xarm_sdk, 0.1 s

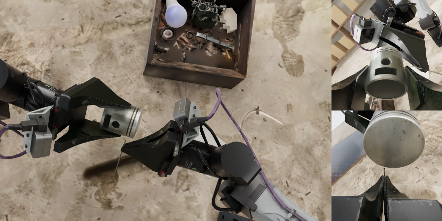R 86 -8 252, -3 100 0, 87 3 -49, 1. L 120 28 306, -10 -98 18, -75 -4 -66, 57. Camera 11 3 866, 27 -9 -96, 30 -94 17
right.set_servo_cartesian([85.9, -8.2, 252.4, -89.9, -60.3, 1.8])
right.set_gripper_position(13)
left.set_servo_cartesian([120.3, 28.0, 306.4, -75.0, -46.5, 163.0])
left.set_gripper_position(556)

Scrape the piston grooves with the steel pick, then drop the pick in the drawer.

right.set_servo_cartesian([105.9, -10.9, 247.6, -91.0, -74.4, 0.8])
right.set_gripper_position(0)
left.set_servo_cartesian([113.8, 28.2, 324.8, -61.3, -56.7, 150.7])
left.set_gripper_position(151)
